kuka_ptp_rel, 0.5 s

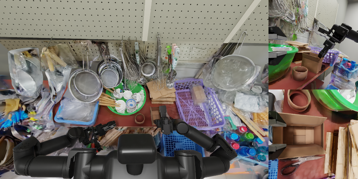R joints -18 -64 37 -139 -120 36 -78, 321 -189 121, 42 4 -90, 10 -99 0, 41. L joints -14 92 -65 -128 -39 -13 38, 270 155 188, 48 -88 -3, -16 -5 -99, 27. Camera 7 10 1172, 49 0 -87, 2 -100 1

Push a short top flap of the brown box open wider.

R: PTP_REL {A1 0.77, A2 -0.28, A3 0.00, A4 -0.31, A5 0.85, A6 -0.36, A7 0.36}
R: GRIP(39.7)
L: GRIP(25.7)
